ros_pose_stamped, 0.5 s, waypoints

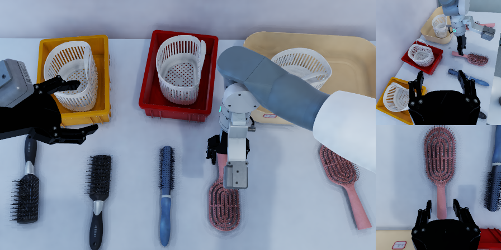R 431 -102 74, -16 0 -99, 0 100 0, 47. L 417 160 344, 47 -72 -51, -88 -42 -22, 72. Camera 148 -2 852, 43 -1 -90, 1 -100 2
right_pose: {position: {x: 0.4312, y: -0.1015, z: 0.0737}, orientation: {x: 0.001, y: -0.997, z: 0.000, w: 0.078}}
right_gripper: {position: 0.0471}
left_pose: {position: {x: 0.4166, y: 0.1602, z: 0.3437}, orientation: {x: 0.705, y: -0.508, z: 0.462, w: 0.178}}
left_gripper: {position: 0.0724}

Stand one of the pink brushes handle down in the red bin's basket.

right_pose: {position: {x: 0.4191, y: -0.0989, z: 0.0221}, orientation: {x: 0.003, y: -0.997, z: 0.002, w: 0.083}}
right_gripper: {position: 0.0463}
left_pose: {position: {x: 0.4245, y: 0.1369, z: 0.2975}, orientation: {x: 0.594, y: -0.580, z: 0.540, w: 0.134}}
